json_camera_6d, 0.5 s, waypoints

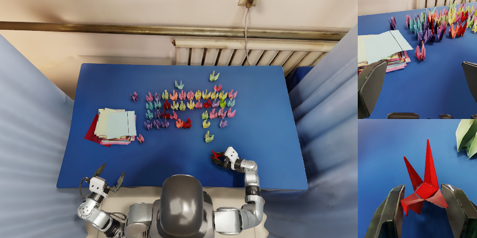R 179 186 1013, -80 -19 57, 53 -66 53, 37. L -264 208 842, 38 -73 57, 92 36 -14, 82. Camera 1048, 2 -35 -94
{"right": {"position": [0.179, 0.186, 1.013], "rotation": [-0.274, -0.731, -0.625, 0.533, -0.657, 0.534], "gripper": 0.037}, "left": {"position": [-0.264, 0.208, 0.842], "rotation": [0.104, -0.576, -0.811, 0.920, 0.365, -0.141], "gripper": 0.082}}

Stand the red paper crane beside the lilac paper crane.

{"right": {"position": [0.179, 0.176, 0.990], "rotation": [-0.272, -0.733, -0.624, 0.534, -0.654, 0.535], "gripper": 0.035}, "left": {"position": [-0.264, 0.208, 0.842], "rotation": [0.105, -0.575, -0.811, 0.920, 0.365, -0.140], "gripper": 0.082}}
